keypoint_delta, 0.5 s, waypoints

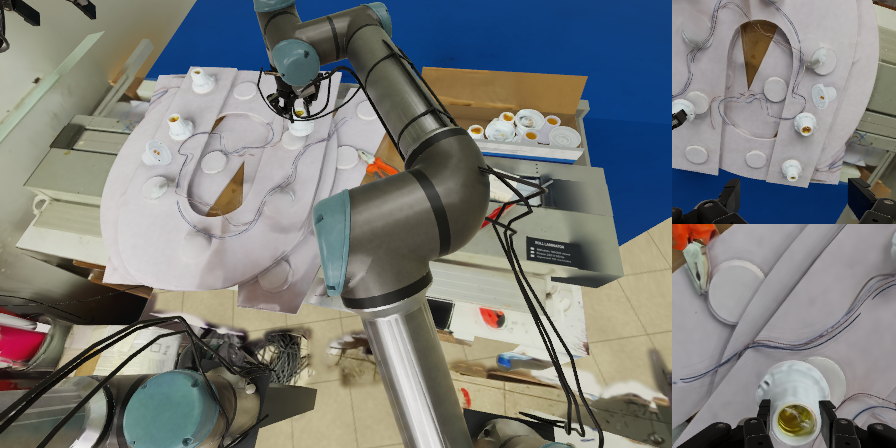R -153 627 661, -4 100 7, -88 0 -48, 43. L -451 268 527, -2 91 42, -100 0 -5, 88. Camera 752, -7 89 46, 100 8 0

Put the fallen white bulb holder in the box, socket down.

R742491554465501479535500520 L500500500496500500505500500
